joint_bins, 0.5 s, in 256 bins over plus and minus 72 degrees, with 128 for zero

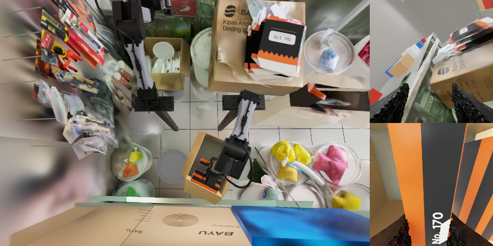R joints 158 158 75 -5 -1 -89, -338 -92 -255, -4 0 -100, -92 40 4, 39. L joints 2 123 71 45 84 47, 455 73 179, 12 -99 -1, -76 -9 -64, 61. Camera -259 4 850, 18 7 -98, 1 -100 -7

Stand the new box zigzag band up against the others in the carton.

128 133 136 126 128 128 93 128 128 128 128 128 128 168
